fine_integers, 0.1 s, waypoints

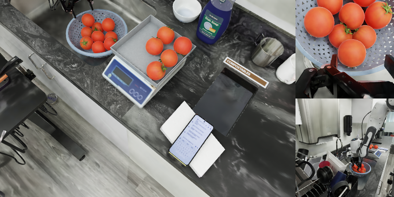R 541 -82 -25, -1 -17 -99, -97 25 -3, 78. Camera 135 -717 672, 35 22 -91, 63 -78 6
54111,-8195,-2454,18438,-23943,1985,7847

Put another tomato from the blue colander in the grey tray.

54974,-9002,-6039,18254,-24215,2032,7818
